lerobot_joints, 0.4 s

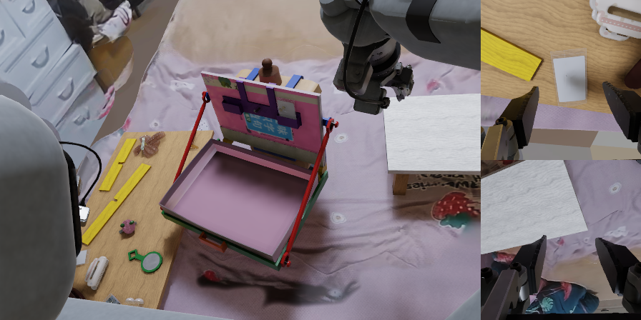R joints -101 -52 70 98 -2 17 -61, 582 -260 359, 48 -18 -86, 34 94 0, 48. L joints 104 54 -17 -104 -61 16 30, 338 496 114, -8 24 -97, -96 -29 1, 57. Camera 1 -193 860, 61 29 -74, 19 -96 -22
{"right_j1.pos": -101.0, "right_j2.pos": -52.2, "right_j3.pos": 70.0, "right_j4.pos": 98.4, "right_j5.pos": -1.9, "right_j6.pos": 17.4, "right_j7.pos": -60.8, "right_grip.pos": 48, "left_j1.pos": 103.6, "left_j2.pos": 54.4, "left_j3.pos": -16.5, "left_j4.pos": -103.6, "left_j5.pos": -60.7, "left_j6.pos": 16.2, "left_j7.pos": 30.3, "left_grip.pos": 57}

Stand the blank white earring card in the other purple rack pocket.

{"right_j1.pos": -101.0, "right_j2.pos": -52.2, "right_j3.pos": 70.0, "right_j4.pos": 98.4, "right_j5.pos": -1.9, "right_j6.pos": 17.4, "right_j7.pos": -60.7, "right_grip.pos": 48, "left_j1.pos": 104.0, "left_j2.pos": 54.1, "left_j3.pos": -16.4, "left_j4.pos": -103.7, "left_j5.pos": -61.0, "left_j6.pos": 17.1, "left_j7.pos": 29.3, "left_grip.pos": 57}
